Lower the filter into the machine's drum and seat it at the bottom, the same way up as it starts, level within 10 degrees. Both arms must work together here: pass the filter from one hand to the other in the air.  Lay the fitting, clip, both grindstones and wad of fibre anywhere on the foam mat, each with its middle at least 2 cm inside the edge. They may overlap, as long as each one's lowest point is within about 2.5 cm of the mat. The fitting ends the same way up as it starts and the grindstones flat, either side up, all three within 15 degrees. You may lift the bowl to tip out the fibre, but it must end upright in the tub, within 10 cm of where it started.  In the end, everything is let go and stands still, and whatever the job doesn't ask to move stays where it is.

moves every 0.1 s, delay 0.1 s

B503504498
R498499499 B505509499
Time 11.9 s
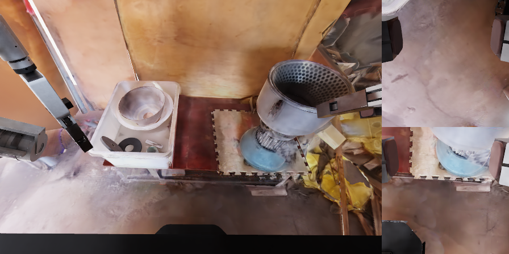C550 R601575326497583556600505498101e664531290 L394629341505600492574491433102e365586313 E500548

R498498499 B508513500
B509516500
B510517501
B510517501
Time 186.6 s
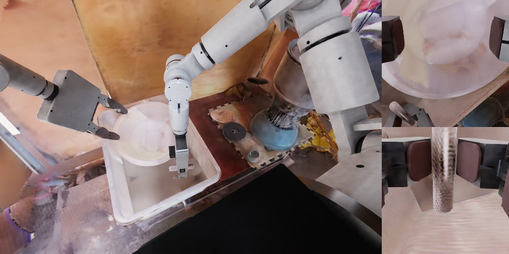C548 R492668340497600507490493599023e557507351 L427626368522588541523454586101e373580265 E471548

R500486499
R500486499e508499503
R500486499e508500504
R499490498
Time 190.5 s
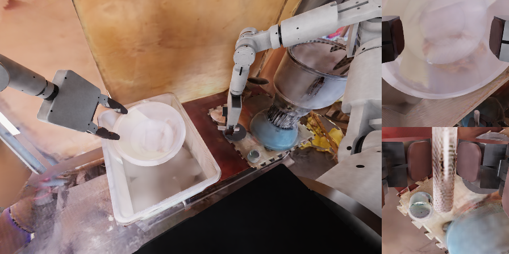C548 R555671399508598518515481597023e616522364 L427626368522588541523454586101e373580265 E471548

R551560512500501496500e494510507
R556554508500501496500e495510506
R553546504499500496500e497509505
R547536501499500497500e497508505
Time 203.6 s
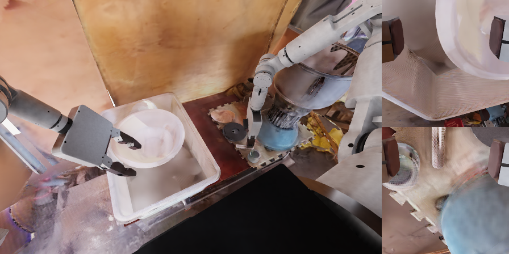C548 R588691401517597517513481597101e615518364 L445645337538591517505480598102e371592259 E471548

hold
hold
hold
hold
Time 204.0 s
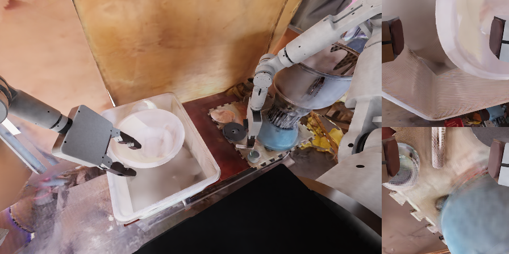C548 R588691401517597517513481597101e615518364 L445645337538591516505480598102e371592259 E471548

done
